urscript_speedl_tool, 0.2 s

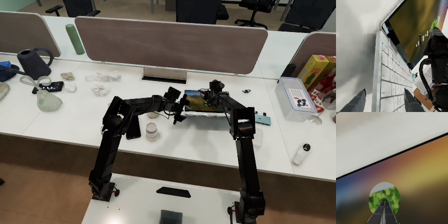R 259 793 816, -2 68 74, 88 37 -31, 0. L 116 741 637, 68 68 29, 38 -66 65, 46. Camera 810, 0 76 65, 100 0 0

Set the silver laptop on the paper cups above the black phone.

speedl(in_tool([-0.001, 0.000, 0.001, 0.00, 0.00, 0.00]), a=5) # right
rq_move(255) # right
speedl(in_tool([-0.001, -0.001, 0.000, 0.00, -0.02, 0.00]), a=5) # left
rq_move(252) # left
